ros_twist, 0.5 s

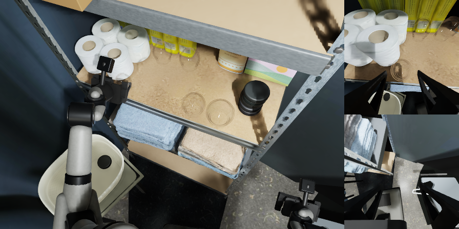R 359 -287 -219, 56 -7 -83, -13 -99 0, 89. L 616 362 67, 79 -16 -59, -20 -98 0, 72. Base. Camera 169 67 743, 45 13 -88, 14 -99 -7

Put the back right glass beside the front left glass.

right_twist: {linear: {x: 0.000, y: 0.000, z: 0.000}, angular: {x: 0.00, y: 0.00, z: 0.00}}
right_gripper: {position: 0.089}
left_twist: {linear: {x: 0.000, y: -0.075, z: 0.080}, angular: {x: 0.00, y: 0.03, z: 0.00}}
left_gripper: {position: 0.074}
cmd_vel: {linear: {x: 0.000, y: 0.000}, angular: {z: 0.004}}
